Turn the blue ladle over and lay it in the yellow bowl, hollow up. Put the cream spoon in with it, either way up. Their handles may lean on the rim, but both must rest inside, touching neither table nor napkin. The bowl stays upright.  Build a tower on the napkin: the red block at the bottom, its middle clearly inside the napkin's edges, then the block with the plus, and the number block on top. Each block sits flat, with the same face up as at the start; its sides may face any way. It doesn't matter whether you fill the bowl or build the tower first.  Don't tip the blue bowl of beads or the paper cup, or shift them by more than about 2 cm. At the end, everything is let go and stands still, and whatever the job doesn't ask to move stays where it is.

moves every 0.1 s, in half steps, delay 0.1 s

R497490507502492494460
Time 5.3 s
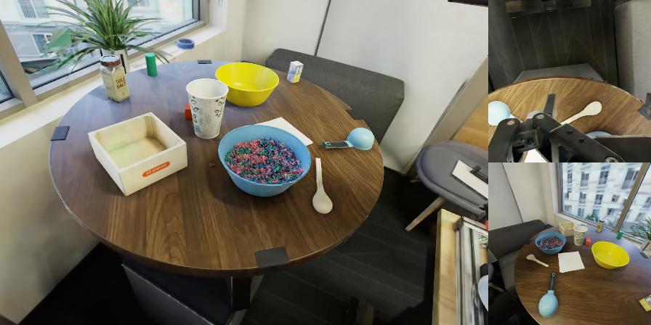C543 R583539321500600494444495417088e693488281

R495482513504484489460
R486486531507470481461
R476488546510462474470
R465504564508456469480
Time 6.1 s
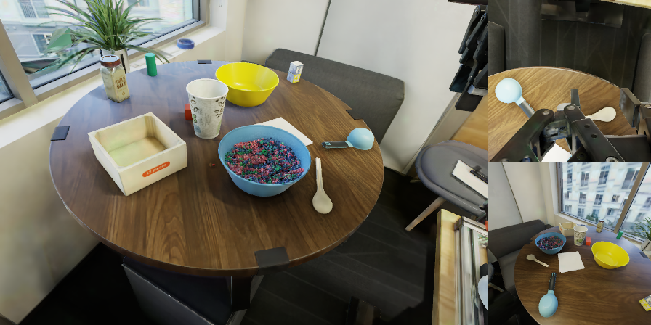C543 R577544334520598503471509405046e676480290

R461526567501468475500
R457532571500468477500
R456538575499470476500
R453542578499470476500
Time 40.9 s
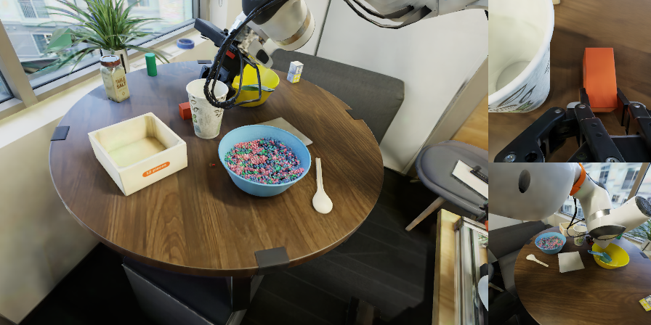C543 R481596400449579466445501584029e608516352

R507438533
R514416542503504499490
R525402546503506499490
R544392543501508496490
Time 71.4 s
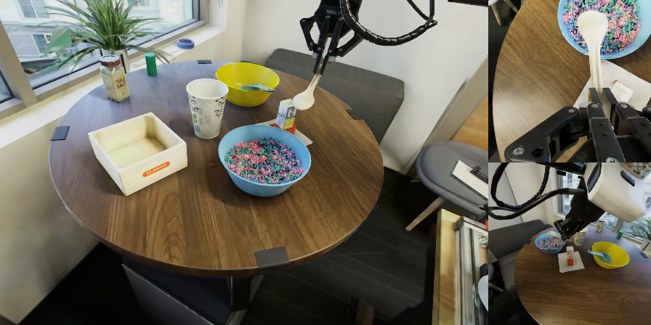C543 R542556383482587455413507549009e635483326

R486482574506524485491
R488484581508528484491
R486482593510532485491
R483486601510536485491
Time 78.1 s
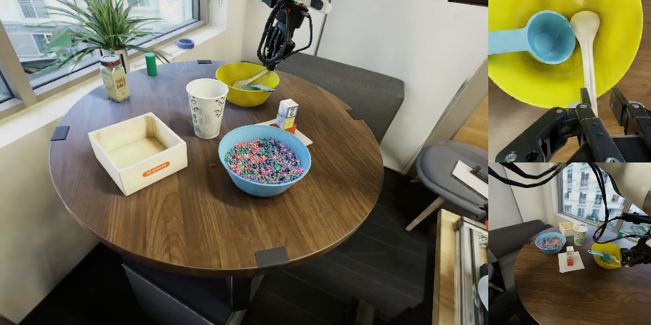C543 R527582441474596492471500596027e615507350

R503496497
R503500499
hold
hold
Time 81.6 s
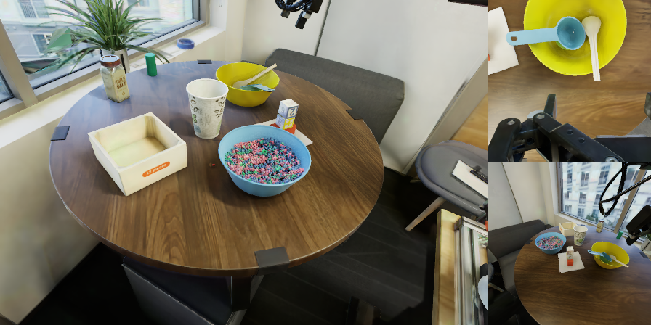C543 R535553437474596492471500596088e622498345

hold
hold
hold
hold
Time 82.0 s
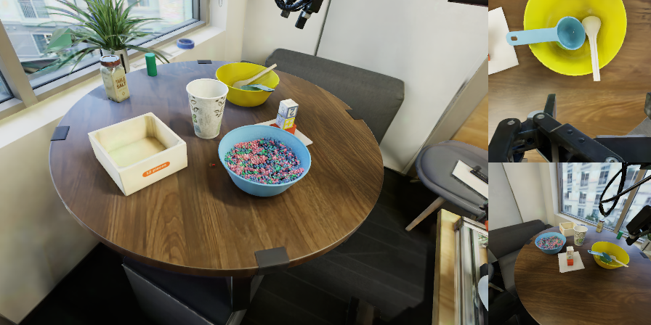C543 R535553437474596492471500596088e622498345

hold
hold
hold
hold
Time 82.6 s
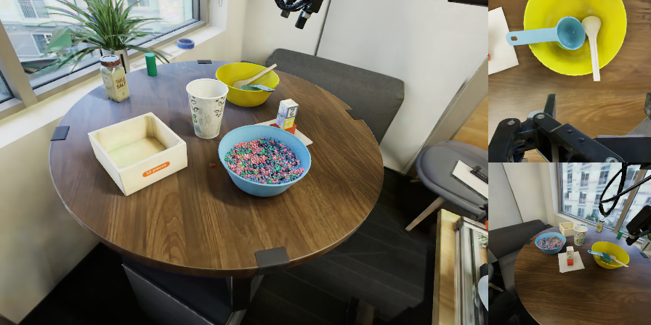C543 R535553437474596492471500596088e622498345

done
